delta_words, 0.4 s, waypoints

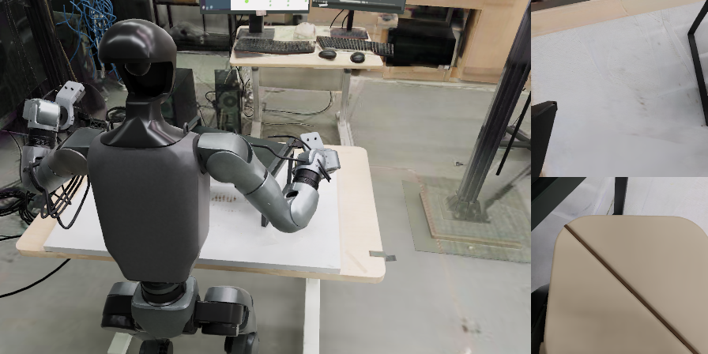R 113 678 897, -18 69 70, 97 0 24, 60. L -463 572 974, 37 59 72, 90 -2 -44, 82. Camera 830, 0 61 79, 100 0 0

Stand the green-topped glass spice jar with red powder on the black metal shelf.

R right 8 up 106 away 9 tipaway 1 ccw 10 tipleft 1 close 41 L right 0
